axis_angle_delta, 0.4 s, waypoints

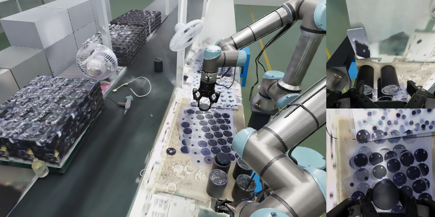R 369 -47 123, 0 0 -100, -100 3 0, 57. L 236 507 161, 7 -59 -81, 100 6 4, 88. Camera 369 888 812, 19 -77 -61, -97 -24 0

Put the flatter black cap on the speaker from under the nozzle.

right position: -7.5 19.4 1.8; rotation: 0.00 0.00 1.00 32.8; gripper: 4.5
left position: 0.0 0.0 0.0
